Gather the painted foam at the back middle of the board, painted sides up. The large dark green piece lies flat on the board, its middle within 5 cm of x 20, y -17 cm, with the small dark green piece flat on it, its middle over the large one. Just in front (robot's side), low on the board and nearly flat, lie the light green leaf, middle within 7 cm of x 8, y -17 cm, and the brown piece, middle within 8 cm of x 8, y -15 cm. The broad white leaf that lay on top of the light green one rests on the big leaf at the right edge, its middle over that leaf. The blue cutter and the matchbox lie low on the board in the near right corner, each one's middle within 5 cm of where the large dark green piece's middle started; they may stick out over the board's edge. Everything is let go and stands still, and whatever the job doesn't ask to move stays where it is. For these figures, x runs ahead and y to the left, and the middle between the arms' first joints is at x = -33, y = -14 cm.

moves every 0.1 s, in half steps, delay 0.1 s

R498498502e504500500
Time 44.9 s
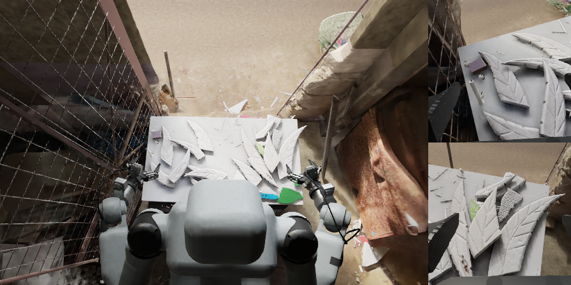C572 R586792325481557580597500523101e570757179 L425795331527558576595498467100e420750184

R495494509502498500500e516498502
R487488515504494502500e535494505
R480484524504490504500e553490507
R477482528505488506500e570486514
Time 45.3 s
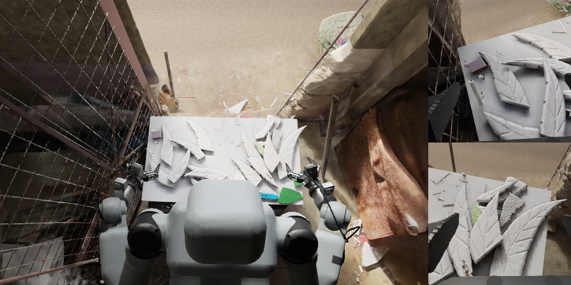C572 R584790328479555581597501525101e574756180 L425795331527558576595498467100e420750184

R471478533505486506500e580480519
R465478535505484506500e591472524
R457478538505482508500e601466533
R453482539501482510500e608458542
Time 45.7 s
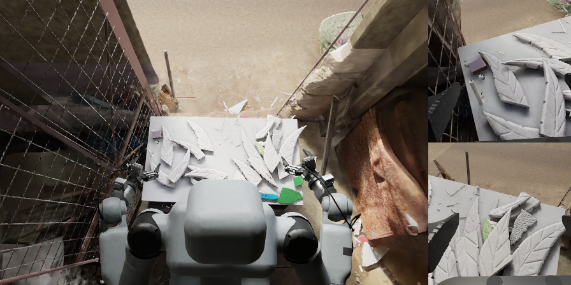C572 R578785335468550580594504535101e591751184 L425795331527558576595498467100e420750184

R451486537497484510500e611450554
R449492535495484511500e610442564
R445500531491484513500e610436576
R446508529487486511500e605428591
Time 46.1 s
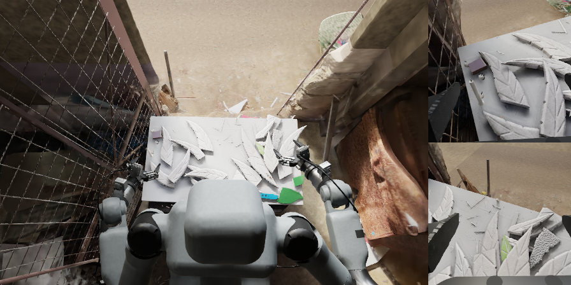C572 R567781343455548575589513545101e613741196 L425795331527558576595498467100e420750184

R448518527483488510500e598422601
R450528523479490508500e587418612
R456540518474492504500e574414624
R461552514472496501500e560412631
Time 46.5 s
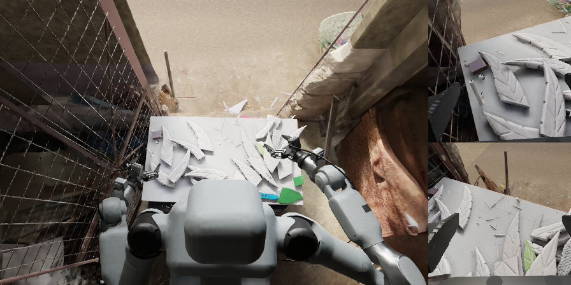C572 R557784349446553565584526548101e632725217 L425795331527558576595498467100e420750184

R471562511470498497500e543410637
R478570504467500491500e527412640
R488574501467504487500e511412642
R494574497468504485500e495420639
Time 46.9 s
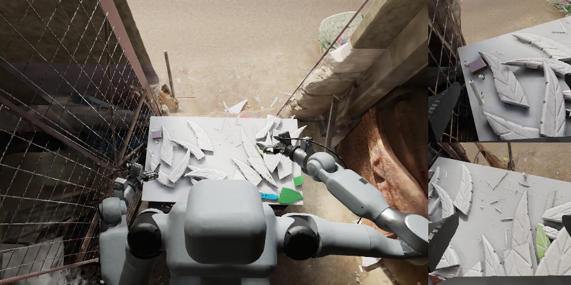C572 R551796351448567552585534541101e640706245 L425795331527558576595498467100e420750184

R509576493470506479500e480422634
R519574492472508477500e468428630
R525572488474508474500e457434623
R535568487475508472500e448442613
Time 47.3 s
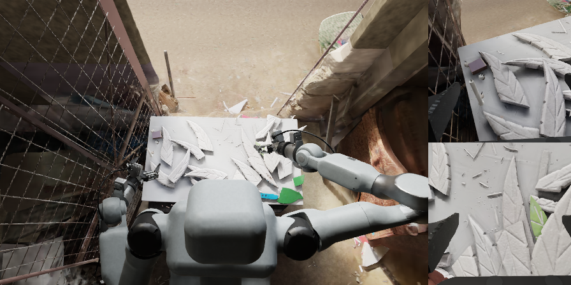C572 R552810350461584539591529529101e635691272 L425795331527558576595498467100e420750184

R539558486479508472500e443448602
R543548486481508472500e442456590
R543540486483508473500e441462578
R539532490488506477500e444470567
